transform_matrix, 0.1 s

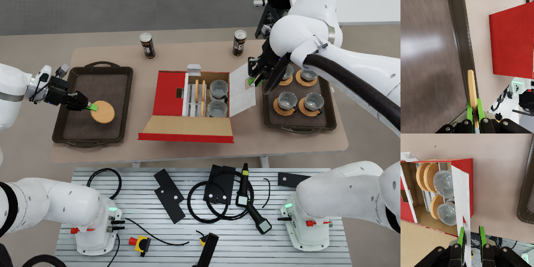R 382 -211 221, -8 35 -93, -8 -93 -35, 25. L 371 400 108, -7 -75 -65, -6 -65 76, 8. Camera -151 -9 959, 42 0 -91, -4 -100 -1
right matrix: 0.994 -0.076 -0.080 0.382 -0.044 -0.935 0.353 -0.211 -0.101 -0.348 -0.932 0.221; gripper: 0.025
left matrix: 0.996 -0.061 -0.069 0.371 -0.092 -0.652 -0.753 0.400 0.001 0.756 -0.655 0.108; gripper: 0.008

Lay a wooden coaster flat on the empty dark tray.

right matrix: 0.994 -0.076 -0.080 0.382 -0.043 -0.935 0.353 -0.211 -0.102 -0.348 -0.932 0.221; gripper: 0.024
left matrix: 0.996 -0.063 -0.065 0.372 -0.090 -0.648 -0.757 0.403 0.005 0.759 -0.651 0.095; gripper: 0.000
